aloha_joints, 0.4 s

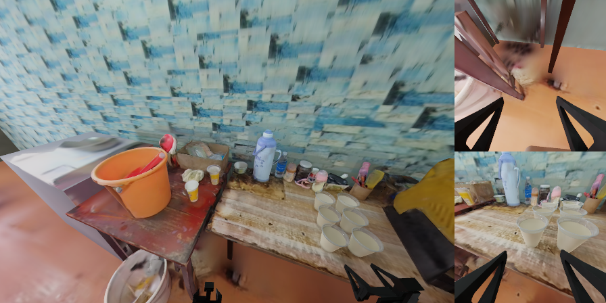R joints 53 -15 -26 135 -28 -9 8, 332 -394 102, 98 2 -22, 2 -100 0, 88. L joints -26 5 -14 -85 2 8 -18, 376 162 -301, 79 10 -61, 2 -99 -14, 90. Torso joints -391. Base. Camera 148 60 657, 88 0 -48, 0 -100 0
[-0.451, 0.079, -0.237, -1.492, 0.028, 0.138, -0.317, 0.99, 0.931, -0.267, -0.459, 2.354, -0.487, -0.163, 0.143, 0.98, -0.391, 0.000, 0.000, 0.000]

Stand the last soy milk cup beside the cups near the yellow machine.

done
